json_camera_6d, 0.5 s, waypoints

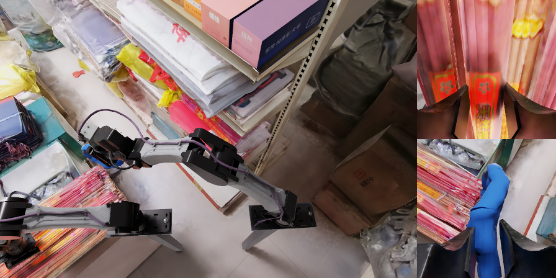R -380 52 882, -83 -4 56, 33 -83 44, 27. L -684 433 976, -24 65 72, -67 -65 36, 41. Camera 795, -2 -47 -88
{"right": {"position": [-0.380, 0.052, 0.882], "rotation": [-0.448, -0.553, -0.702, 0.334, -0.832, 0.442], "gripper": 0.027}, "left": {"position": [-0.684, 0.433, 0.976], "rotation": [-0.699, 0.393, -0.598, -0.672, -0.646, 0.361], "gripper": 0.041}}

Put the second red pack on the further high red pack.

{"right": {"position": [-0.380, 0.052, 0.882], "rotation": [-0.448, -0.553, -0.702, 0.334, -0.832, 0.442], "gripper": 0.000}, "left": {"position": [-0.684, 0.411, 0.934], "rotation": [-0.703, 0.399, -0.589, -0.672, -0.643, 0.367], "gripper": 0.000}}
